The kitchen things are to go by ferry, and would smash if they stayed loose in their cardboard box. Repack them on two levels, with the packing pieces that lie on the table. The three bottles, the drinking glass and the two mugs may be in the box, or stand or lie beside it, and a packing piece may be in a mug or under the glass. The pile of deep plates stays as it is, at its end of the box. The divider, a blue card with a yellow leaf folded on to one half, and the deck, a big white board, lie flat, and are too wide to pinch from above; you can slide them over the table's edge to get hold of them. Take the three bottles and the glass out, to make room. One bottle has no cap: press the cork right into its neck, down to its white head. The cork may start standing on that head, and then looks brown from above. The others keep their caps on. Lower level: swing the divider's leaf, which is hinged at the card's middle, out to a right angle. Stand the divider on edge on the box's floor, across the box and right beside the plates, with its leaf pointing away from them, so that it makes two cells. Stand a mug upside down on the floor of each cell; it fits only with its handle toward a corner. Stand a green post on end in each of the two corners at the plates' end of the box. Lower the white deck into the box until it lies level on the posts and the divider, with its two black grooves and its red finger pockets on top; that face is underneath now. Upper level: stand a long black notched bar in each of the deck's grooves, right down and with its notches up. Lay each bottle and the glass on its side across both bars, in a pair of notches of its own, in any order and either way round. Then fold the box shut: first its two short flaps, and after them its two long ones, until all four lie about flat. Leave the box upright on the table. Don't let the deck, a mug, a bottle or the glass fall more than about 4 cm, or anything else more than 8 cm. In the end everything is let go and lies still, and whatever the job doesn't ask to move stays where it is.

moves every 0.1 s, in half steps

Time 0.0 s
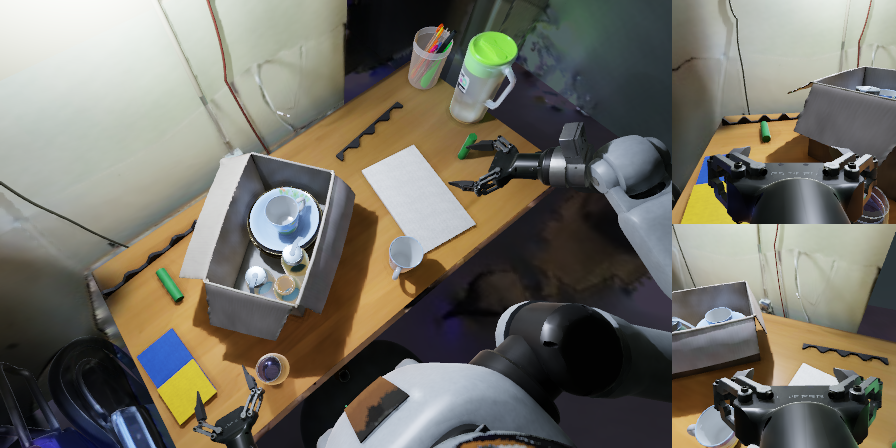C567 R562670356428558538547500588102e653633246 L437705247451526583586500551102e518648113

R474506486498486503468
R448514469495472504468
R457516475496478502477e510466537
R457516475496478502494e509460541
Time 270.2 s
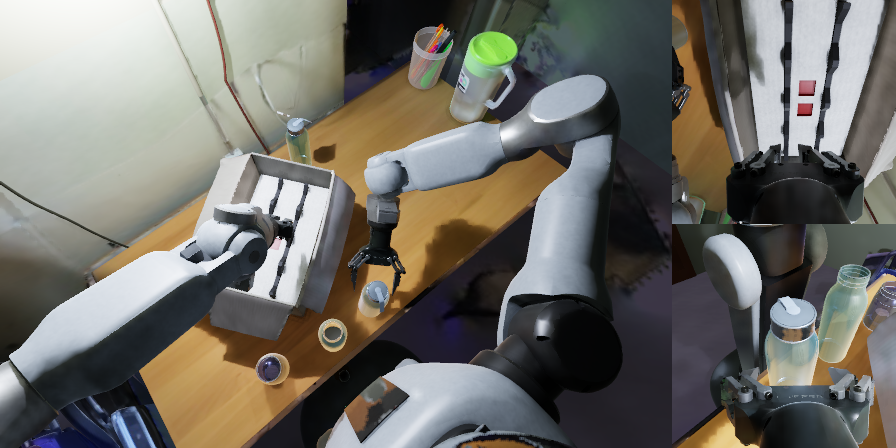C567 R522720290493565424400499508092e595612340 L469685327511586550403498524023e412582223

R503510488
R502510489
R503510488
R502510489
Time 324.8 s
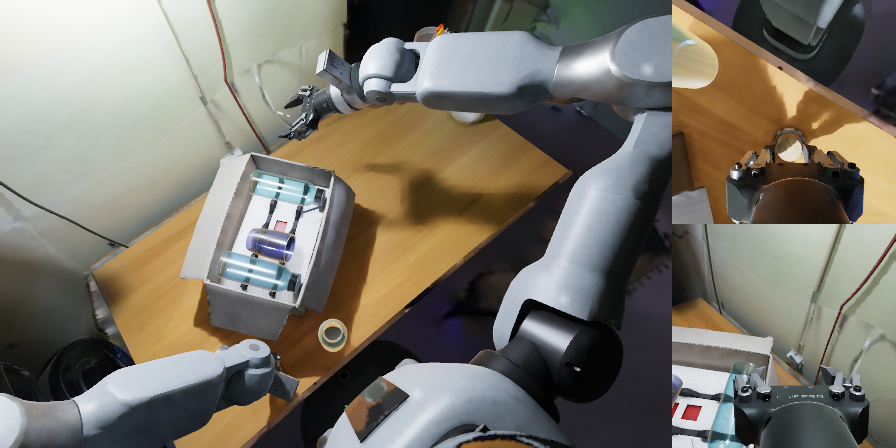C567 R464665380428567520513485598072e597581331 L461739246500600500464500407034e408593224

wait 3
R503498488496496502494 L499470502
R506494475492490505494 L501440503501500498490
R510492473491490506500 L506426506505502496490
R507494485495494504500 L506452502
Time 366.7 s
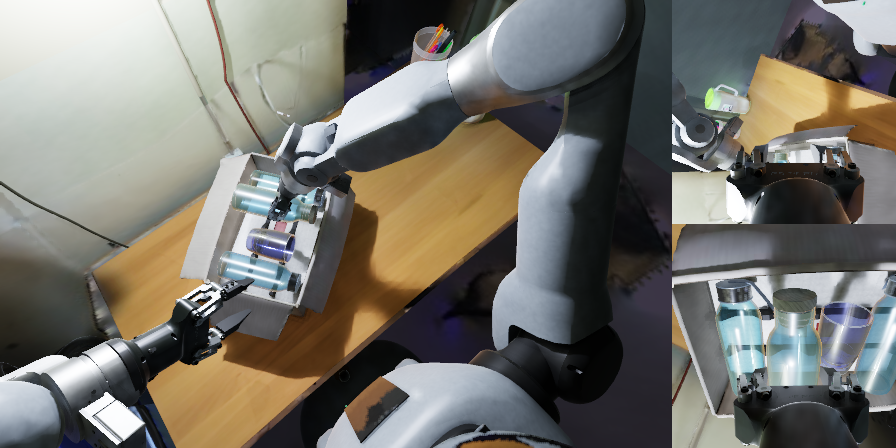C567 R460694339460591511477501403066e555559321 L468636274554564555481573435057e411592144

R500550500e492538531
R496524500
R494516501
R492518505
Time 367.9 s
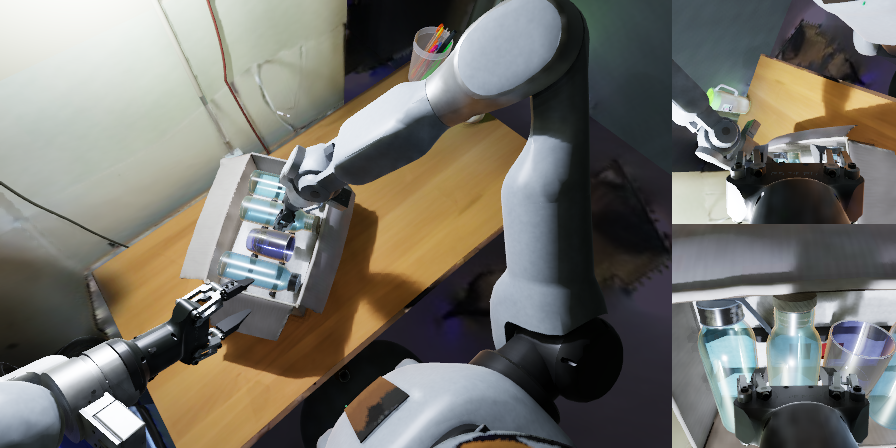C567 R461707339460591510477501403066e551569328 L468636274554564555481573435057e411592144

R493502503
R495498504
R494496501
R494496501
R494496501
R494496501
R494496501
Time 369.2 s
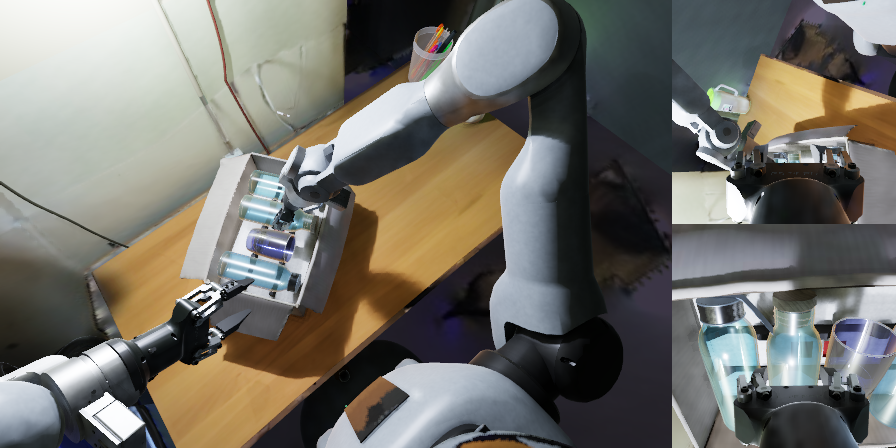C567 R460707339459590511476501403070e551569328 L468636274554564555481573435057e411592144

R501500498500500500505
R505504496
R505504496
R505504496
R505458496
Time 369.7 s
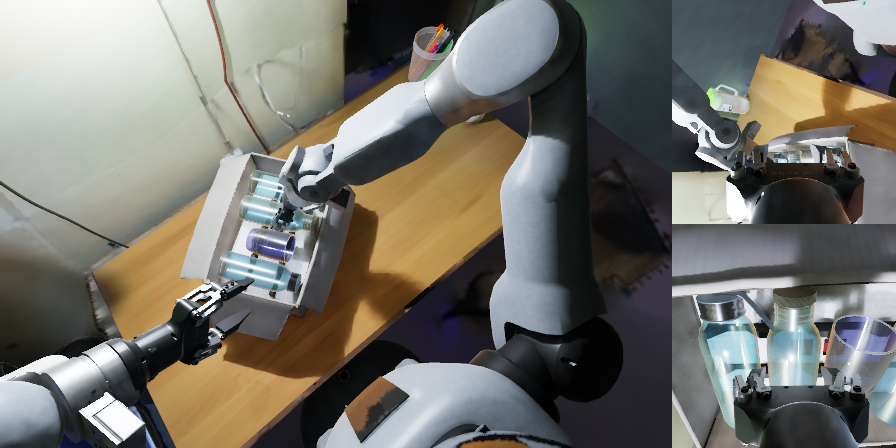C567 R460705339459591511476501403073e552568328 L468636274554564555481573435057e411592144

R505412496
R496384502
R500386500
R502434501
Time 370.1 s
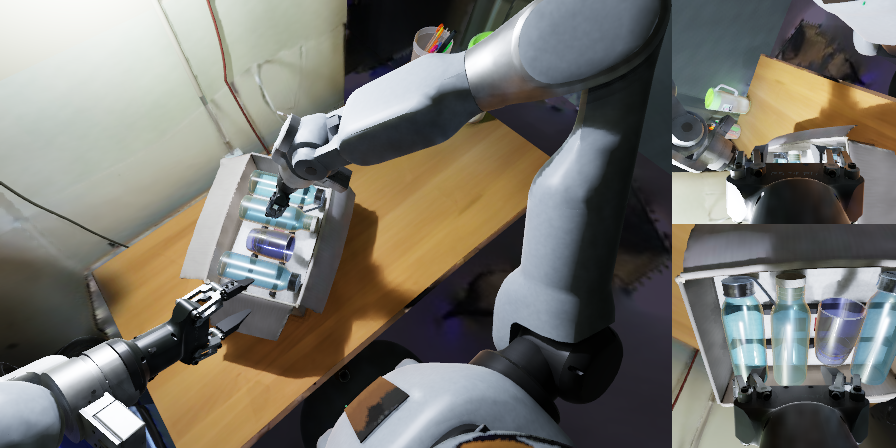C567 R460685339459590511476501403073e560558321 L468636274554564555481573435057e411592144

R500478500
R507506497
R507506497
R506506499
R506506499
R506504499
R506504499
R518504509491508504460 L505514474489500495460
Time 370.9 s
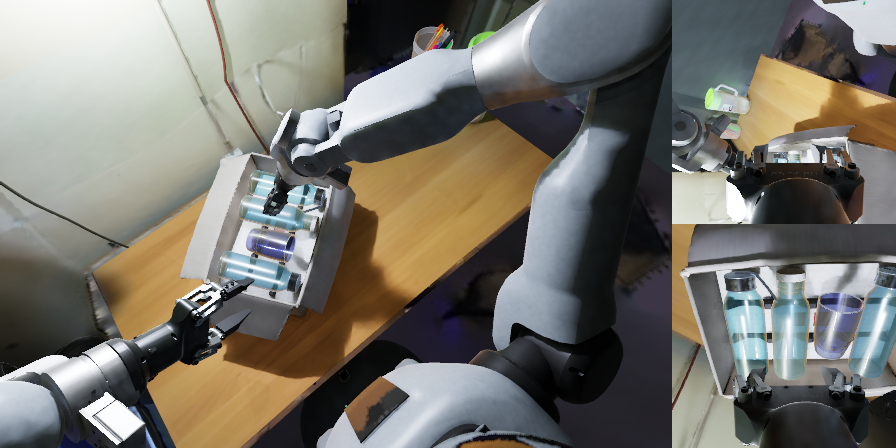C567 R460683339458590511476500403067e562557321 L468637273554564554481572433051e411592144

R529500518485518509460 L509530449477500488460
R529500521486518510460 L507528452480500487460
R529500521486516510460 L507528452479500489473
R536500525481520511470 L511532443474500486486
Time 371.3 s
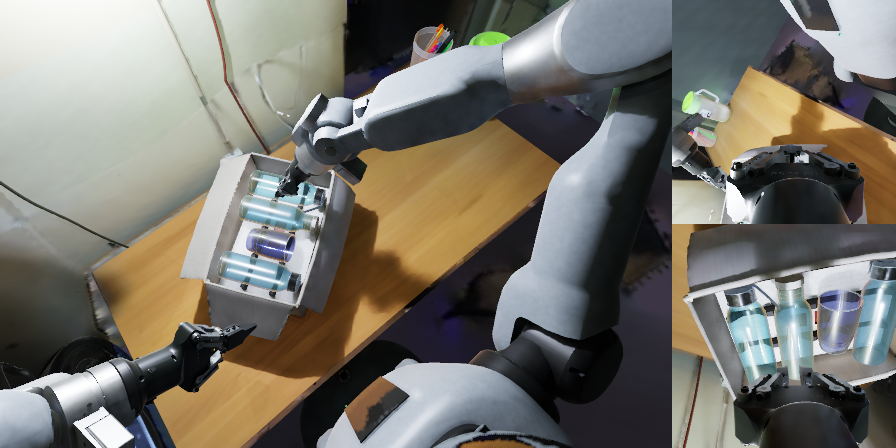C567 R465682344452587507464487408008e572561324 L470643262561567543487561422000e411597141

R533500523485516509486 L509526453479500489500
R538502529482512513500 L506526454479498489500
R547502537479512518500 L509530442475498487500
R548506540482512513500 L509526453480500487500
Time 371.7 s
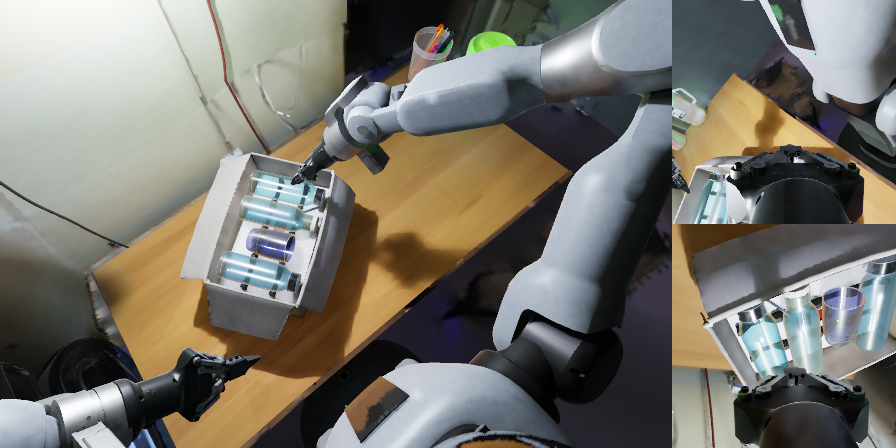C567 R471682349444583501459473413000e585566326 L471648253566568533493550413000e412603139

R546506536482506513500 L510524459481500488500
R551504542480502516500 L508528450477500488500
R559510549480506516500 L508528450477500488500
R555514547480504516500 L506530454478498486500
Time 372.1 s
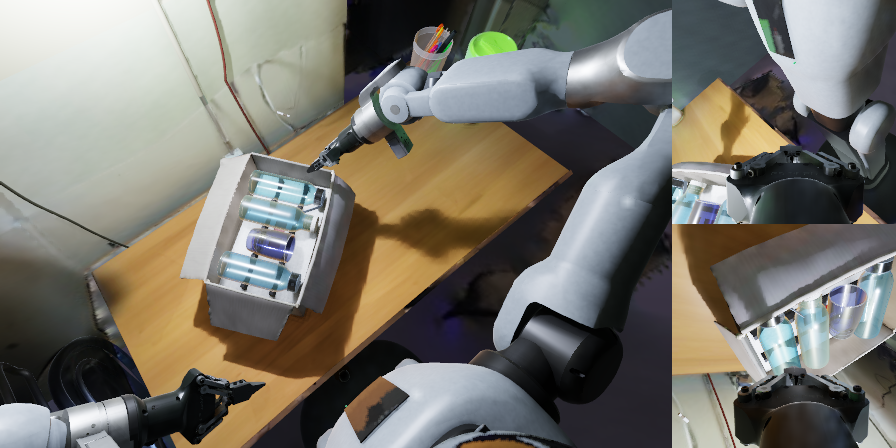C567 R481681357434574491462456419000e599576328 L473654242572566522497535406000e412609137

R557516544480502516500 L507532452476498485500
R559518549481504514500 L506532457478498486500
R555524544478506517500 L500542462479492484500
R555530544475508517500 L496554462477488480500
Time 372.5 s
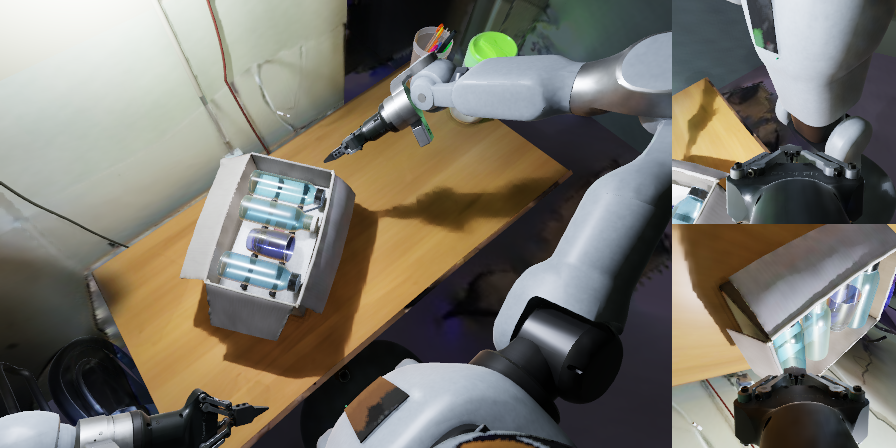C567 R491683365424562481468439427000e606585329 L473662233579560515503519402000e414620134

R545530534481506511500 L498540473484492485500
R535530527482508510500 L489546491488486485500
R529530521478510512500 L480560501489480484500
R530534519482510510500 L485554502490482482500e519518481
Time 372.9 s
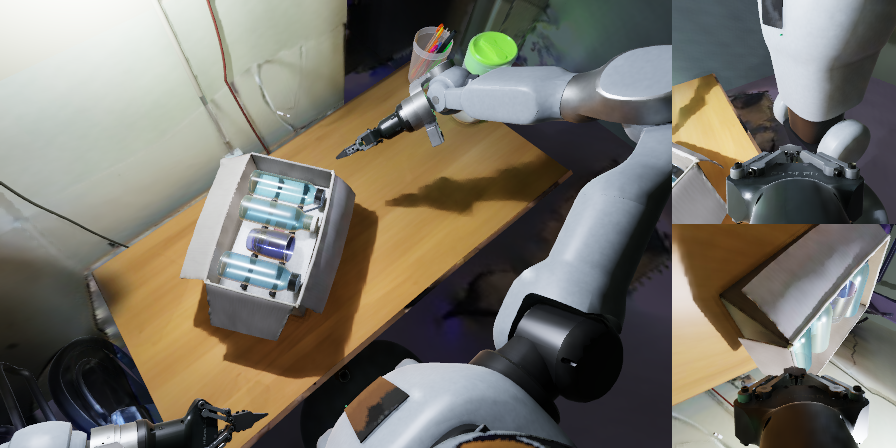C567 R496687370418553477471428437000e607592331 L472671231583553517514510401000e419631130

R523536512483512508500 L480550516497480486500e511494486
R516534508479514510500 L473554528499476490500
R517538504479512508500 L473554528499476490500
R514542500480514506500 L475552532502478489500
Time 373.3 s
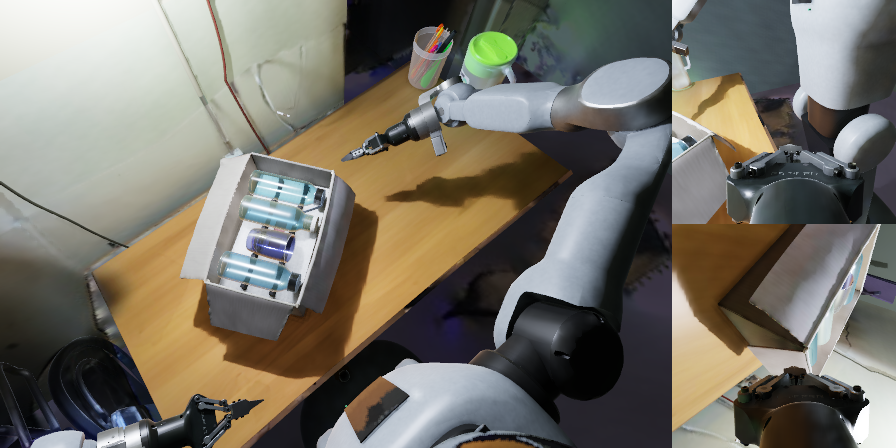C567 R500693372412543479471417452000e606599334 L467682237584545532532508405000e421631128

R509538496479514508500 L472554537502476489500e486470507
R510540495480514506500 L470552536501476491500e480460513
R508542495480514506500 L471554534501476491500
R504540490480516506500 L472556537502476489500
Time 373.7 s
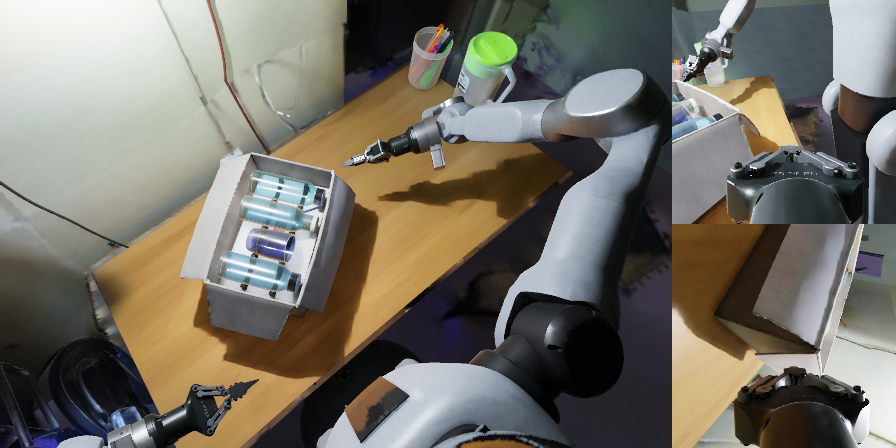C567 R500699372408534483472410467000e605605335 L461693245580538547548508413000e418627130

R505544489481514504500 L471552534503478492500
R503540488480514506500 L470552536504476490500
R505542489480516506500 L470552540504474490500
R503540488480514506500 L468552539503474492500
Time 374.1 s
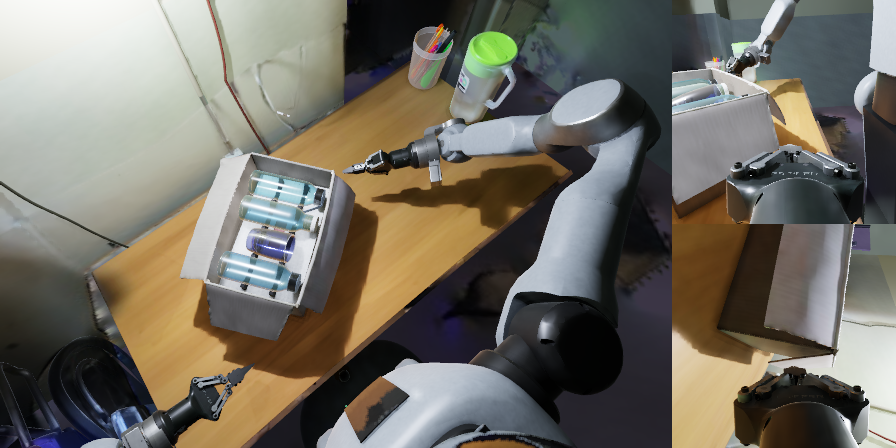C567 R500706372404528490474405483000e604611336 L456703253572531562563506423000e422639129

R501540487480514506500 L468550539504476490500
R501544487480514506500 L471554538504476490500
R503542488480514506500 L468554539503476492500
R504528490489506502500 L471550541503476492500
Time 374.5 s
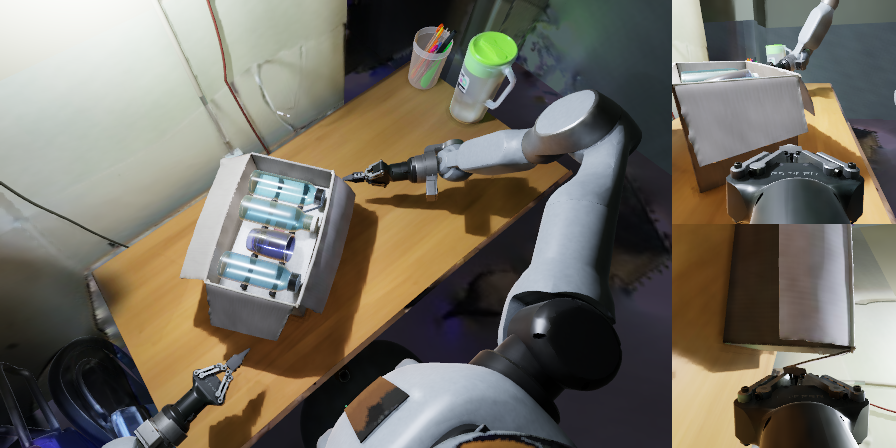C567 R500712371403522497478403498000e602616337 L451712260564525572574504433000e428652130

R503512492 L475552546504476490500
R499502497e484494506 L482548543504480490500
R500504496e481492507 L486530526502488497500
R500504496 L501512524
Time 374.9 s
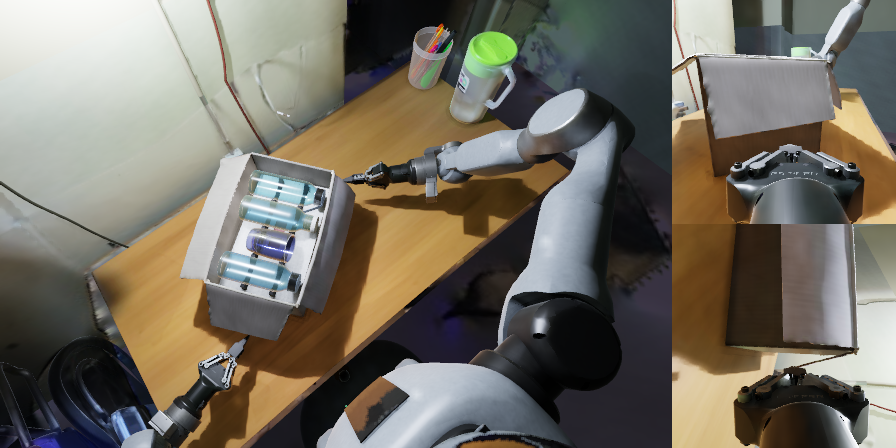C567 R500714370402522497478402499000e600616339 L447721269555521581583502444000e434664133

R502504497 L511506531
L518502531
L515502524
L511500519500498500500
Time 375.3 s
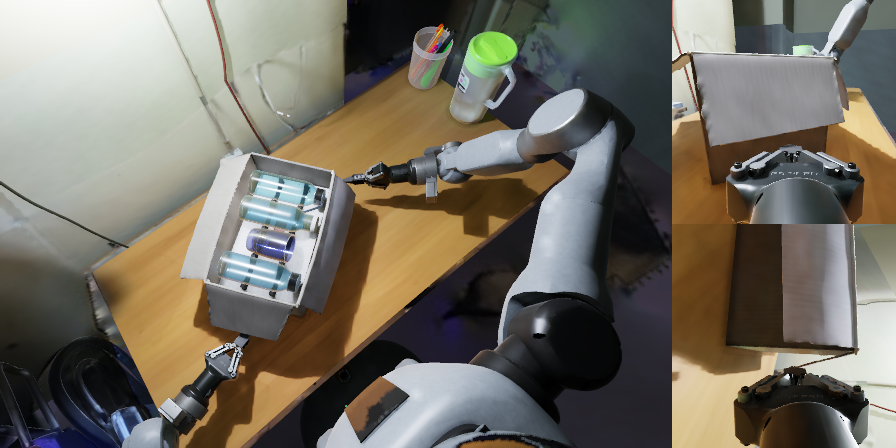C567 R500714370402522497478402499000e600616339 L450722274554521581583502444000e434667135

L509500515
Re485492505 L509500513
Re484492506 L507500512
L507502512
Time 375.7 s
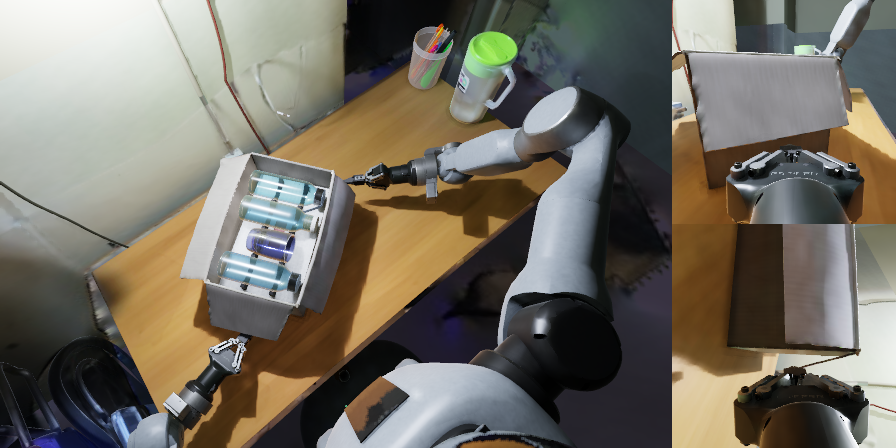C567 R500714369403522496478402499000e598615339 L452722277554521582583502445000e435669136

L507502512
L506500509
L503500507
L502500504
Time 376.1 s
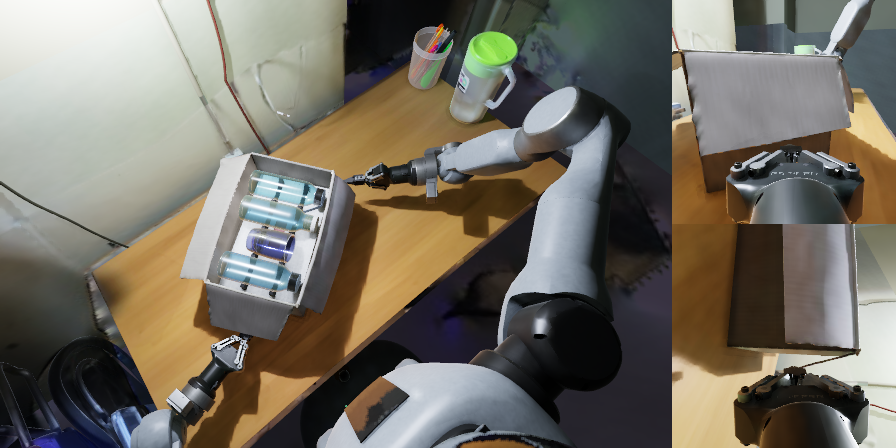C567 R500714369403522496478402499000e597615340 L453723278554521582583502445000e435670137

hold
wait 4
R471504501
R441508500
R439510494
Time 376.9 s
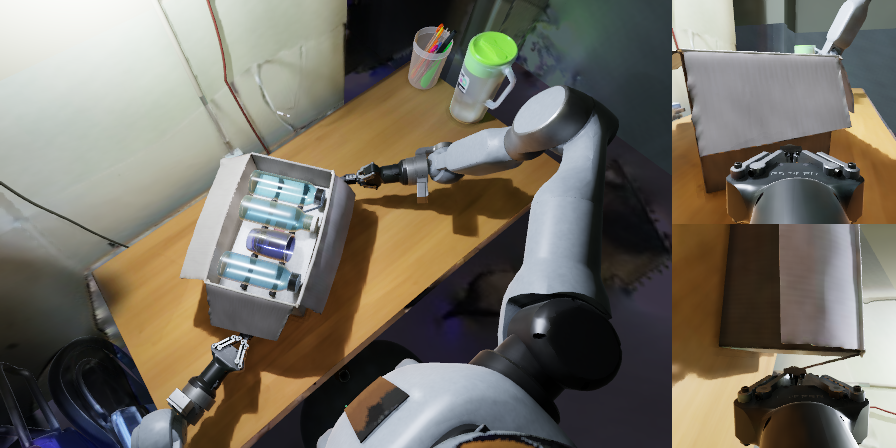C567 R495714370402522497478402499000e594616341 L453723278554521582583502445000e435670137

R458510495
R469512497500502500500
R469510497
R473508494e467504507 L499500502
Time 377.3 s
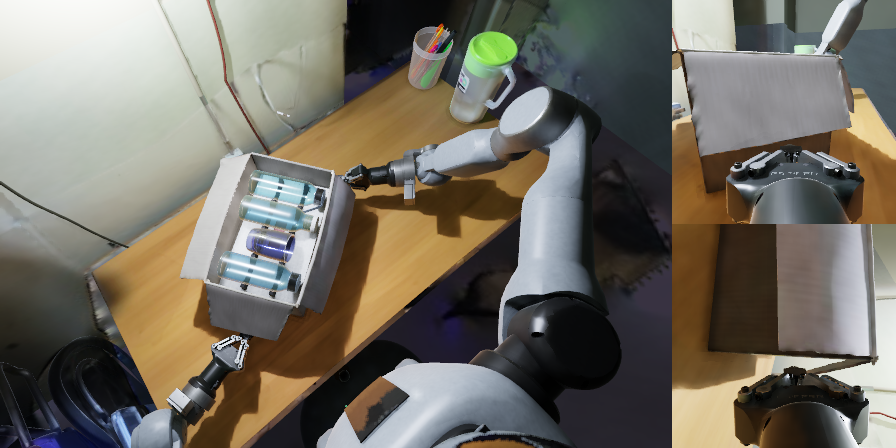C567 R486716370402521498479402499000e589617342 L453723278554521582583502445000e435669137

R492492516e478492505 L494480480
R510478537 L489460457
R515466555501502498500 L486450448
R509474541 L493466467
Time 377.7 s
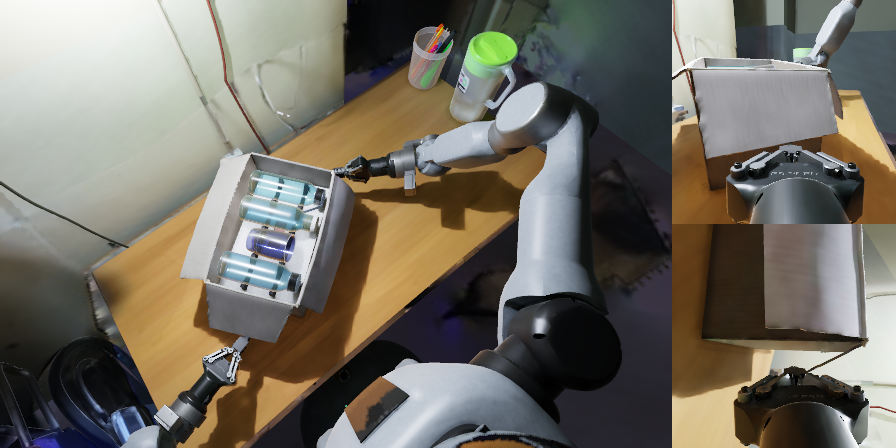C567 R487713375403523497477403500000e588614342 L451716271554522582583501445000e433660131

R509448541502508497500 L495440471
R511422545500512493500 L493406460
R506392535499514494500 L497382475501502503500
R497386512500514493500 L506374499498500503500
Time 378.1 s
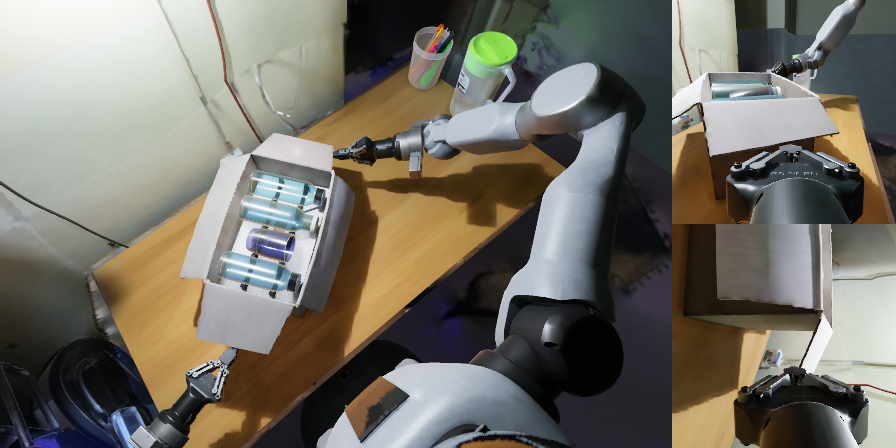C567 R490700383405531505469405502000e597602338 L448700264553524582584500446000e427642125

R491384485500512493500 L517378525493502507500
R487384468499512494500 L524388544489504510500e483460504
R482410453498510496500e577462447 L524412556491502511500e464462527
R477432443498508499500e561480456 L523440560492502509500
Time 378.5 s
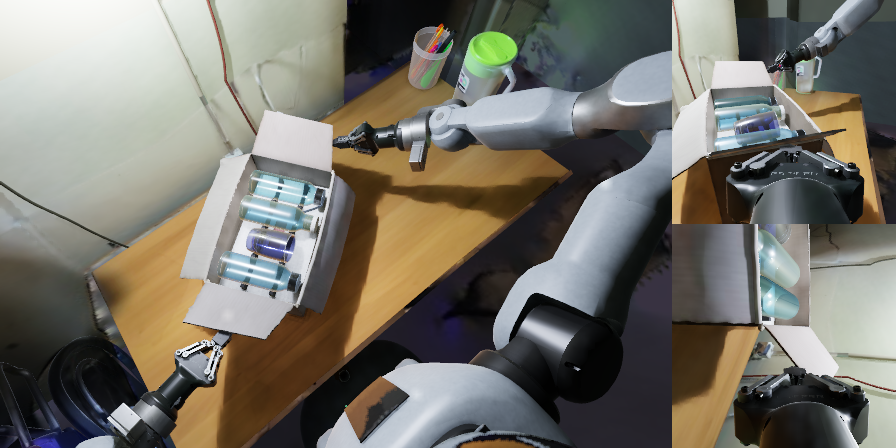C567 R490683379409538515462408506000e611590328 L451681273551534579584500446000e420627128

R479446437498506499500 L523456557490504508500
R484464451 L516474534493502507500
R483480449498502499500 L515490540493502507500
R484498443499506494500 L519496560490502505500e447364628
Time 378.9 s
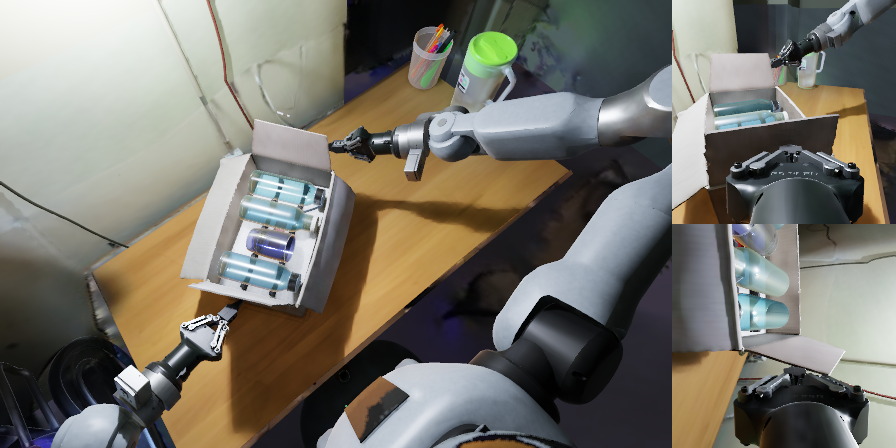C567 R487678371411540520460409508000e617588323 L454676284549542576584501445000e408605144

R480498423497504493500 L519500567486502510500
R486500441e513502491 L511502543491500506500
R486512444e507514500 L509516541493502507500
R485526445 L508532555487500509500
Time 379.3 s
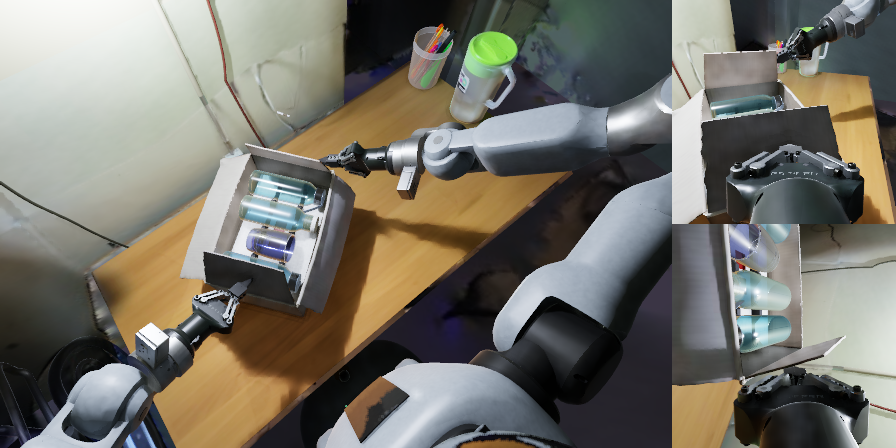C567 R485678361412542522459409509000e618588322 L457679294547550572583501445000e403591165

R484536435 L509534560486500510500
R490530449 L503524540491500506500
R495532463 L499526523
R496534473 L498534518
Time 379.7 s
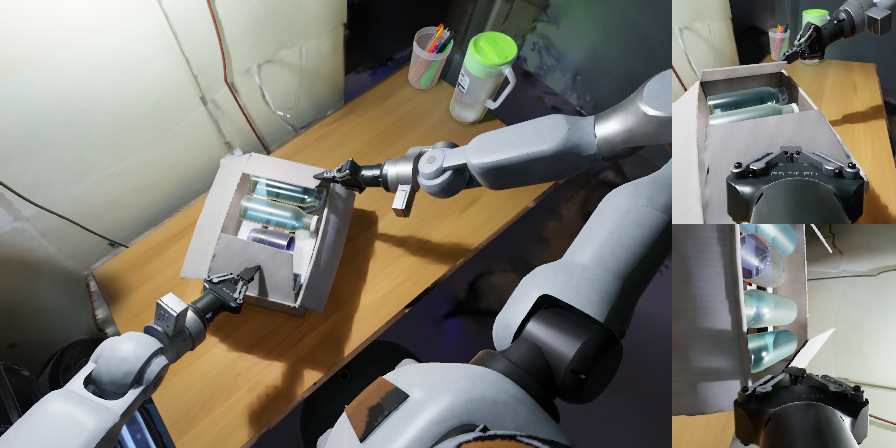C567 R482683355412542522459409509000e616590325 L459684302546555570583501445000e401587180

R498536477 L499536513
R499532480 L498530511
R499528483 L497524508499500502500
R500524486 L497520508
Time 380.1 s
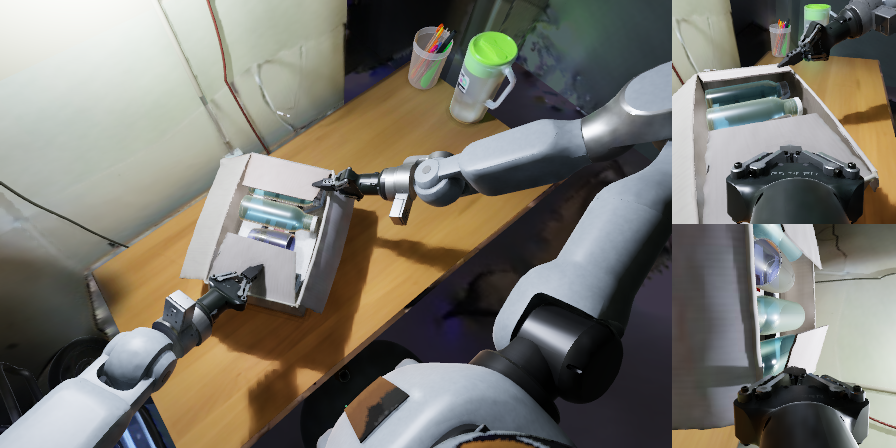C567 R482688352412542521459409509000e613591327 L459689303545556569583501445000e401588185

R500520488 L498516506
R502518489 L498514506
R501518491 L498512506
R501518491 L498512506
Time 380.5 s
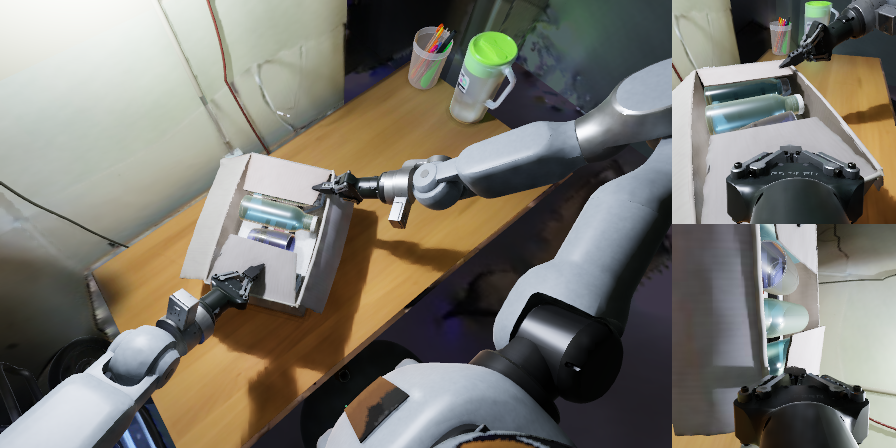C567 R481690351412542521459409509000e612592328 L459692304545556569583501445000e400589188

R501516491 L500512504497500501500
R503514492 L500510504
R503512492 L499508502
R503510495 L499506502
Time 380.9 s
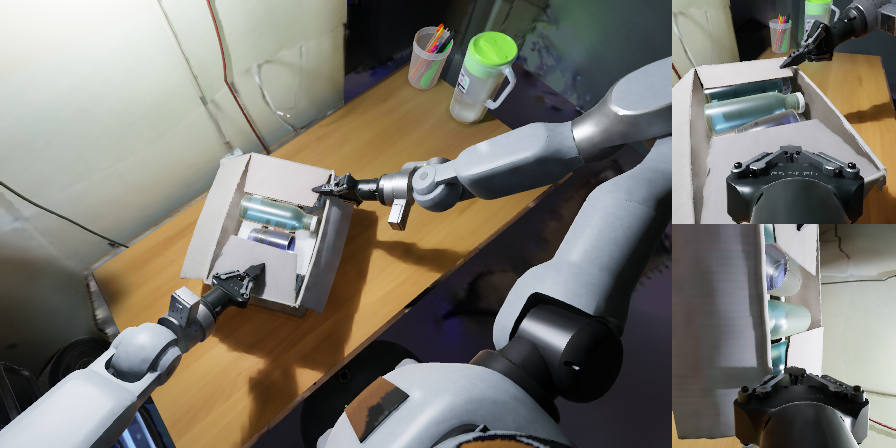C567 R481691351412542521459409509000e612592328 L459693305545557569583501444000e400589188

R503508495 L499504502
R503508495 L498504499
R502508497 L498504499
R502508497 L498504499
R503508495 L498504499
R503508495 L498504499
R503508495 L498504499
R502508497 L498504499
R501470503 L481472497501498503500
R500432512 L463438495501496506500
R490422534 L447448497508496505500
